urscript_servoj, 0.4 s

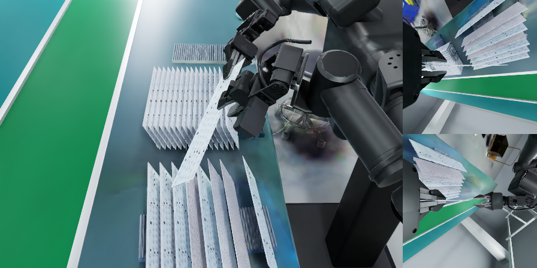R joints -43 -63 42 -150 -40 33 14, 344 7 387, 37 88 -30, 81 -16 56, 3. L joints -83 85 -51 -151 -147 -47 57, 362 190 419, 46 -45 -77, 81 -15 57, 23. Camera 431 902 983, -1 -74 -67, -100 1 0
servoj([-0.7568, -1.1044, 0.7313, -2.6202, -0.6985, 0.5685, 0.2434]) # right
rq_move(248) # right
servoj([-1.4529, 1.4844, -0.8964, -2.6396, -2.5743, -0.8267, 1.0006]) # left
rq_move(200) # left

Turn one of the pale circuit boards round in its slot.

servoj([-0.8177, -1.1469, 0.8570, -2.6111, -0.3345, 0.4131, 0.3493]) # right
rq_move(255) # right
servoj([-1.4575, 1.4915, -0.8908, -2.6404, -2.5604, -0.8260, 1.0081]) # left
rq_move(199) # left
